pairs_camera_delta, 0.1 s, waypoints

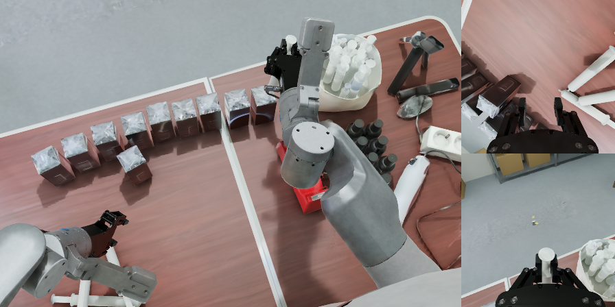R 102 -185 840, -1 -75 66, 99 9 11, 11. L -209 142 867, 21 1 98, -48 87 10, 38. Camera 1012, 0 -33 -94

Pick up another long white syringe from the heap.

R: position x=+18 y=-20 z=+5 rotation rx=+1.1 ry=+5.4 rz=+5.5 grip=-11 | L: position x=-19 y=+20 z=+8 rotation rx=-2.5 ry=-1.8 rz=+13.4 grip=+1
